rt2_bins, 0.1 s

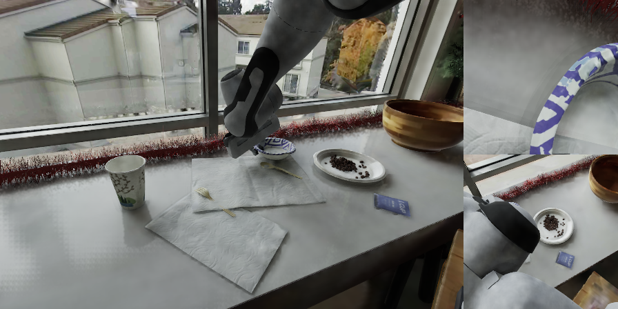R 636 -180 36, -11 -39 -91, -24 -88 41, 15. Camera 169 423 405, 62 -63 -46, -70 -71 2

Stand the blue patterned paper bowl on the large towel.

0 128 128 134 128 128 128 209
